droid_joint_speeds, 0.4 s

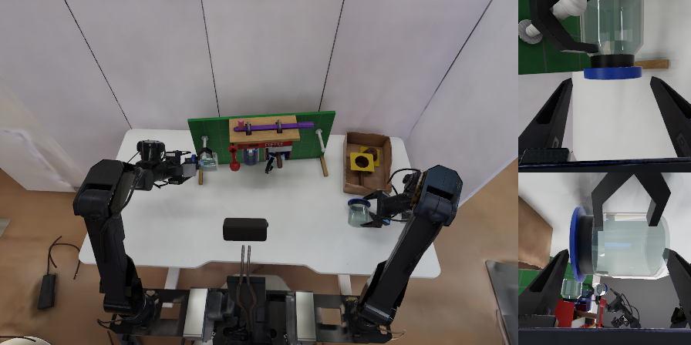R joints -27 126 -66 36 38 71, 318 -378 58, 18 57 -80, -98 19 -8, 95. L joints -4 116 -53 -22 -24 82, 449 233 130, 66 -44 -61, -70 -7 -71, 78. Camera -170 -31 992, 57 2 -82, 3 -100 0

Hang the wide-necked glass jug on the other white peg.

[0.09, 0.05, 0.13, -0.26, 0.00, 0.12, 0.05, 0.00, 0.00, 0.00, 0.00, 0.00, 0.00, 0.19]
